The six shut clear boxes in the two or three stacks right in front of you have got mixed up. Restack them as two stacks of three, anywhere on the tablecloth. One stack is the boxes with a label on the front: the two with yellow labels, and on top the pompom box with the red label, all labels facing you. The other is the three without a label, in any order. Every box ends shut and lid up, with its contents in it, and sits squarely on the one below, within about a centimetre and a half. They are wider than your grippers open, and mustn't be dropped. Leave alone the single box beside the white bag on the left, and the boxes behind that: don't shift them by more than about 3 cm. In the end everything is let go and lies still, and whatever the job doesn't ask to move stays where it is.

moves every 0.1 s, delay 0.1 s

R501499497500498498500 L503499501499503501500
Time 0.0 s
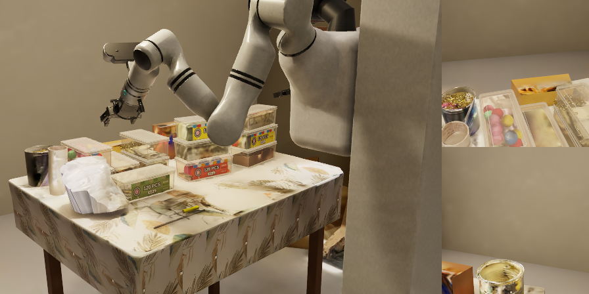C515 R551563664418527551552499585064e627554573 L434563547460558571588501548065e502551478

R502498495501495496500 L506498502498506501500
R504496492502491493495 L511497503496511502495
R505495489502488491495e531485522 L515495504495515503495
R506494488503487489494e532482525 L516493505495516503494
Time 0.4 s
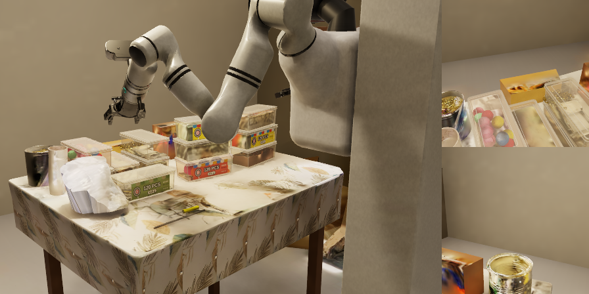C515 R551561660415533541542494591061e632551578 L438562548469561573594506535061e498549476

R509495487503487488500 L516493505495517504500
R507494487503487488494 L517493506495517504494
R506493487504486489495 L516494505494517503495
R505492487504486489494 L516493506494517504494
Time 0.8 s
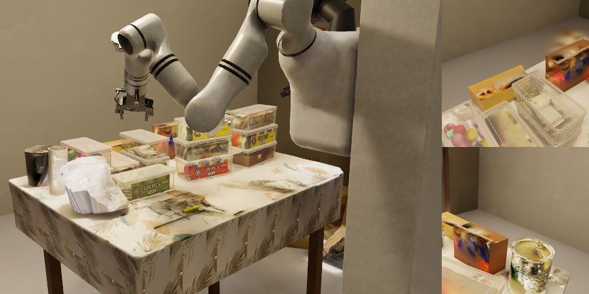C515 R554560655415544528524486596055e641545587 L444560550482564574598512513056e492544474

R506493488503487489500 L516493506495517504500
R505493488503486489494 L517493506495517504494
R506494487503486488495 L516493506494517504500
R505493487503486488494 L517493506494517504494
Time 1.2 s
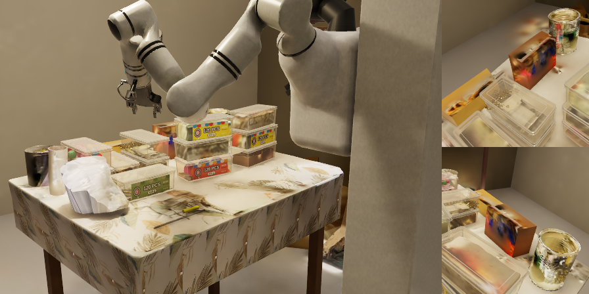C515 R557557649420559512499479598048e645535599 L452557553499571571597518484049e483537475

R505493487503486489500 L516493506495517503500
R505493488503486489494 L516493507495517503494
R505493487503487489500 L516492507494517504500
R504492487503487489494 L517492507494518504494e483476506
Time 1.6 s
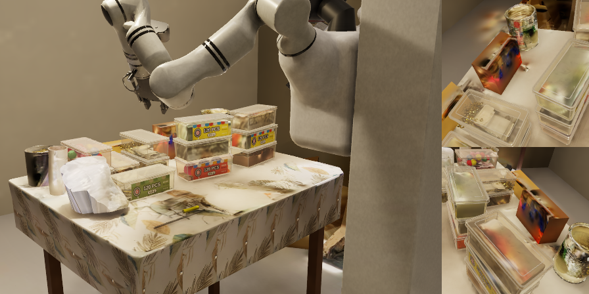C515 R558555644428569500479478595042e645526609 L458555555510575565590520462043e477531479

R504493487502486489500 L517493507495517504500e484476506
R504493488503486489494 L515492506495516504494
R503493490503488490500 L514493506496515504500
R502495493502492494500 L510495505497510503500
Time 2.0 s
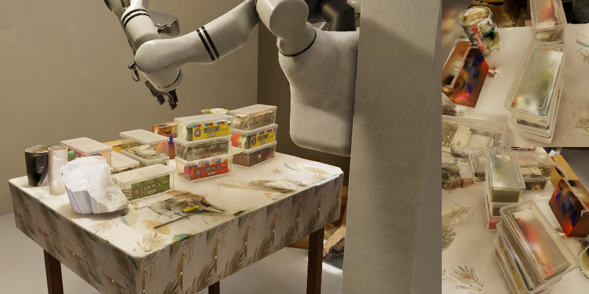C515 R560552637442581489456480587035e641516618 L466552558522581554575521438036e471522483

R502496495502493495500 L508497504497508502500e493485503
R502497494501494495500 L508497503497508501500e493483501
R501496495501494496500 L505495503498507501500
R502497495501495496500 L505496503499506502500
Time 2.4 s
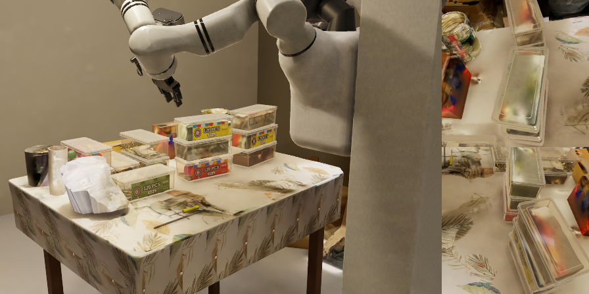C515 R561551635448584486448482583035e638512621 L469551559526584548568520430035e468517485

R501498496501496496500 L505498502499505502500
R501498496501496497495 L506498502498505501495
R501497496501496497495 L506498503498506501495e495487502
R501498497501497497500 L505498502499505501500e496487499
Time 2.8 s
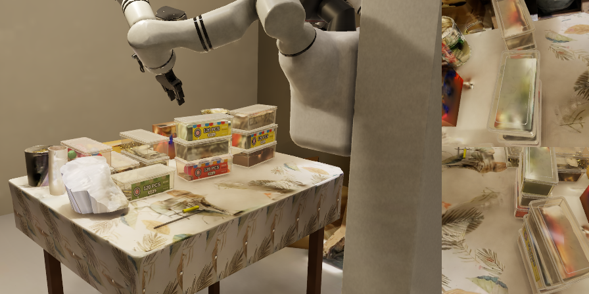C515 R562550633454587484441484579031e636509623 L471551560528585543561519423032e467514488

L500497501
hold
hold
hold
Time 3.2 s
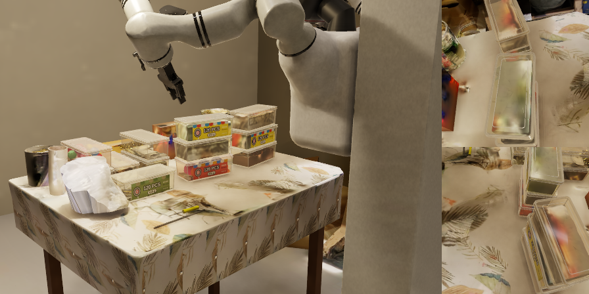C515 R562550633455588484440484578031e634508624 L471550560528586543560519422031e466512488

hold
R497501502500499500500 L506502507499499501500
R494503504500498500500 L512504513499498502500
R490505506500497499500 L520506520499497502500
R488507506500496499500 L523507524499496503500
R488506505500496500500 L522506523499498503500
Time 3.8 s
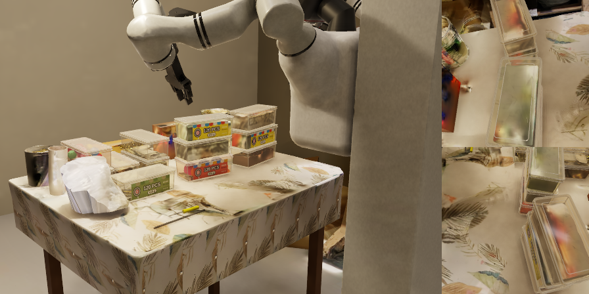C515 R559552635458589482436485576031e631507626 L478552567523588542564519426031e467513493

R488506506500496500500 L522506523499498503494
R487507507500496500500 L523507525499496503494
R486507507500496500500 L526507527499497503500
R486507506500496500500 L525507527499497503500
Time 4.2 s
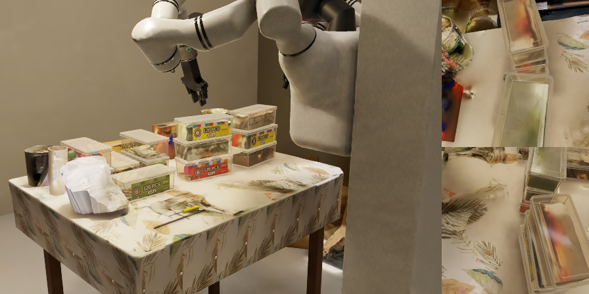C515 R555555638459589480433486573031e625507628 L486555576518589541567520429026e469514501

R486506506500496500500 L526506527499497503500
R486507507499496500500 L526506526499497503500
R486507507499497500500 L526506527499497503494
R486507506500497499500 L526507527499497503494
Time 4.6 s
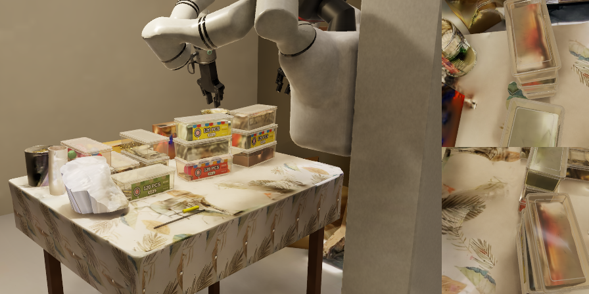C515 R550558641461589477429487569031e618506629 L495558586511591540571521433025e473514513

R486507506500496499500 L526507526499497503500
R490504503 L517504515
R492503503500498500500 L515503514499499502500
R492505504500497500500 L514504516499496502500
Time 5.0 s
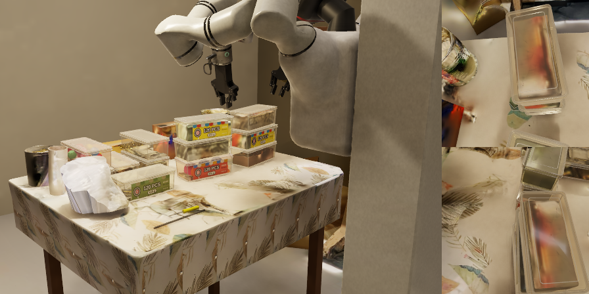C515 R546560643463590476426488566031e612505630 L503560595506592539573522436021e479513523

R491505503 L517504516500498502500
R492504502500498500500 L513504512
R494503502 L511503510499499501500
R495502501 L507502506
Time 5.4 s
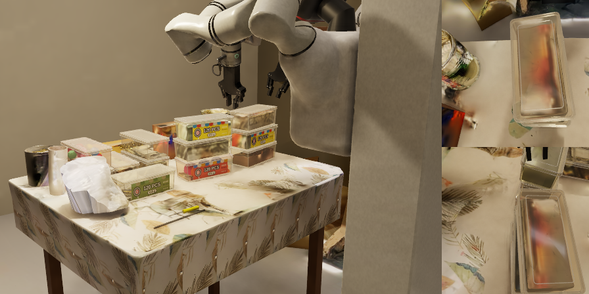C515 R544561645464590475424488564031e608504630 L508562600503592538575524438021e483512529

R496502501500498500500 L507501505
R497502501 L505502505500499501500
R496502500 L506502506
R497503500 L506502505499499500500
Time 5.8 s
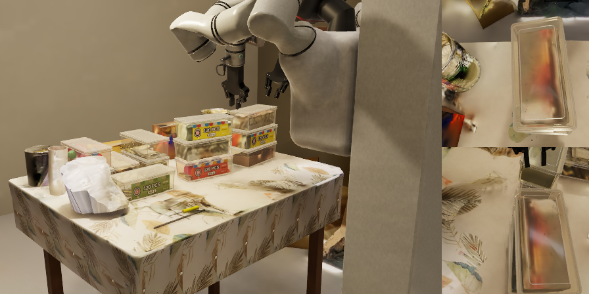C515 R542562645465590474423488563031e606503630 L510563603501592538575524439021e486511532

R497503501 L506501505
R497502501500499500500 L506501505500499501500
R497502500 L504501503
R498501499 L503501501
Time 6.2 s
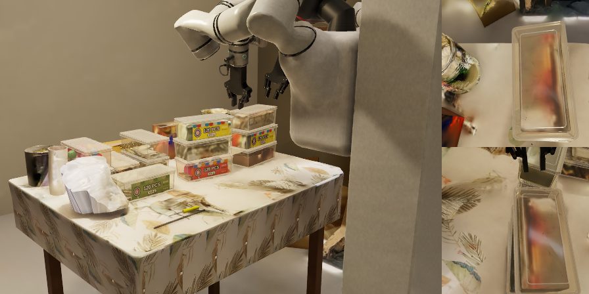C515 R542562646465590474423488562031e604503630 L512563604500593537576524440021e488511534

hold
hold
R499509500 L501508500
R499517500 L501516500
R500527499 L501526499
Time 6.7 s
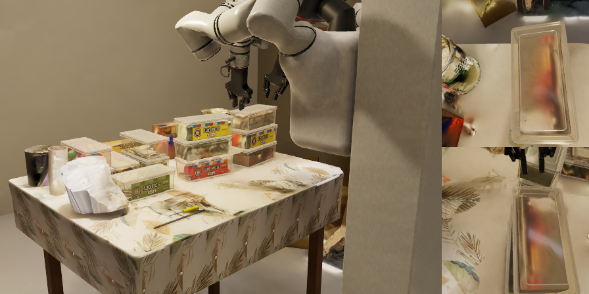C515 R541565646465590474422488562031e604505630 L512566605499593538576525440021e489513533

R499532499 L501531500
R498530497 L503530502
R497525495 L504527504
R495515492499499501500 L507518506
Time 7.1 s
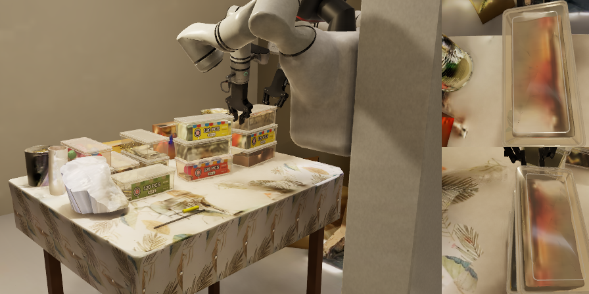C515 R541575646465590474423488562031e604510629 L513576606499593538576525440021e490518532

R493508489 L509510507501500498500
R491501489498499502500 L510503510502501498500
R492499489498499502500 L509500510502501498500
R493491490498499502500 L510490508502501498500e498491504
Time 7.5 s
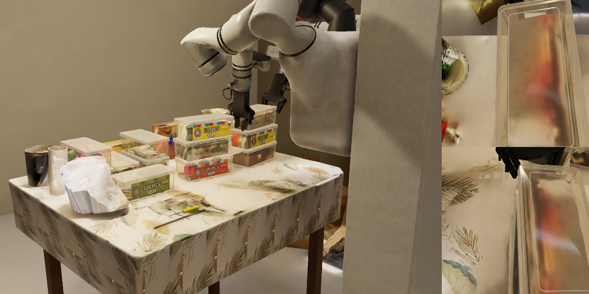C515 R539578643465590474423488562030e604512628 L514581608500593537577524440020e491520532

R493484491498499502500 L510481507503501498500e496486504
R492477492498499502500 L509474509504502498500
R491473491498498503500 L508473508503502498500
R492481492498498503500 L509481508503502498500
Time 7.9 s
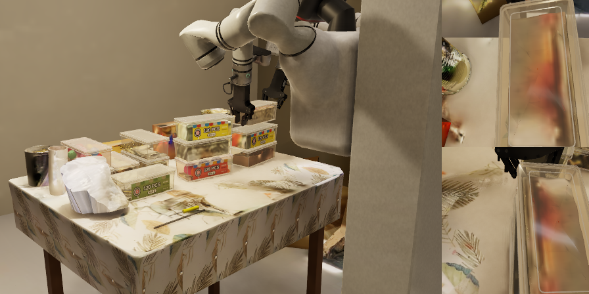C515 R539572643465590474423489563030e604511629 L514574608500593537577524441020e490516534

R492491492498498503500 L509490508503502498500
R492495491498498503500 L509494507503502498500
R492495491498498503500 L509494507503501498500
R492495491498498503500 L510494507503501498500
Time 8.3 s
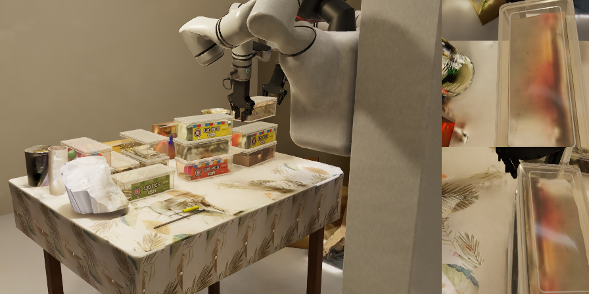C515 R539571643465590474423488563030e604509629 L514573608500593537577524441020e490514534

R492495491497498503500 L510494507503502498500
R492495491497498503500 L509494507503502498500
R492495491498498502500 L509494507503502498500
R492496491498498502500 L509494507503502498500
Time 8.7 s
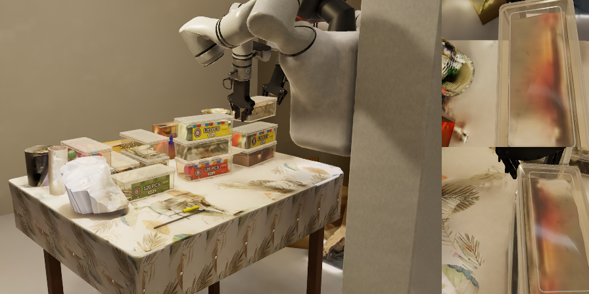C515 R539571643465590473423488563030e604509629 L514573608500593537577524441020e490514534

R493496491498498502500 L510494508503502498500
R493496491498498503500 L510494508503502498500
R499496487498500503500 L515495504503503498500
R505497482498501502500 L519495501503504498500
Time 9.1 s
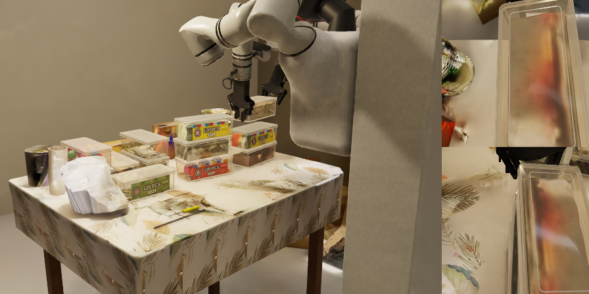C515 R540571643465590474423488563030e607511629 L515573607499593537576524440020e490514534

R514497475498503502500 L526496496503507497500
R519497471498504503500 L531497492503508497500
R514498476497502503500 L528497495503506497500
R514498475497502503500 L528497495503507497500
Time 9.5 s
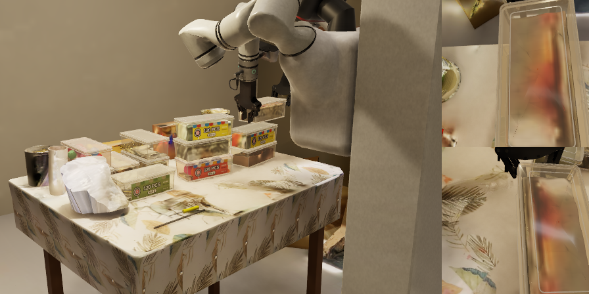C515 R548572637464590477428488568030e618515627 L520573603502593537572524436020e490516533

R518497471498504503500 L530497492503508497500
R520498471498504503500 L532497492502508497500
R519504472498504503500 L532503492502508497500
R518510472498504503500 L532509492503508497500
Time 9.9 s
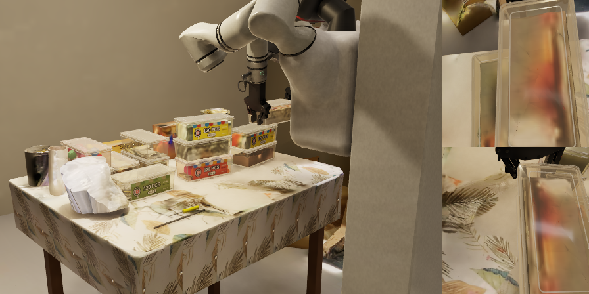C515 R559573628461590481434488574030e631521620 L529575597505593536566525429020e490518532

R515511474497504503500 L530510493503507496500e499506496
R509519480497502503500 L524516497503505496500e499507494
R503527485498501503500 L520523500503505497500
R501527485498501503500 L518525501502504497500
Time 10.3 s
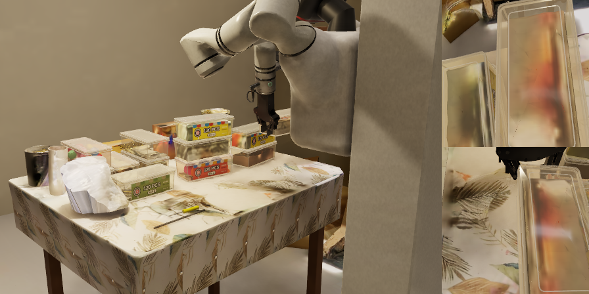C515 R566582622460590482438488577030e640526612 L534584593507593536561525425020e491522530

R499528487498501503500 L517527502502503496500
R496531489498500503500 L515529503503502496500
R495530489498500502500 L514527503502501496500e501509493
R495525490 L513522504502501497500e500504497
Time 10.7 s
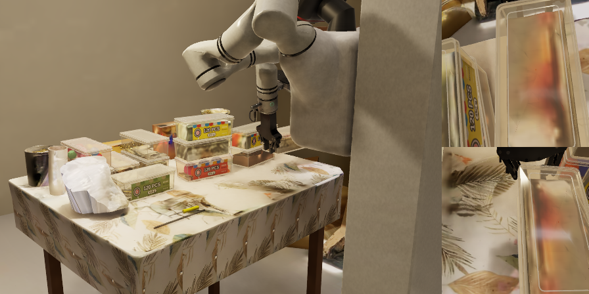C515 R569595621460590482439488578030e643532605 L536598592509593536560524424020e492528526

R493519492498500503500 L512516505503502497500
R493515492498500503500 L512512506503502497500
R493512492498500503500 L512510505502501497500
R493510492 L513507505502501497500
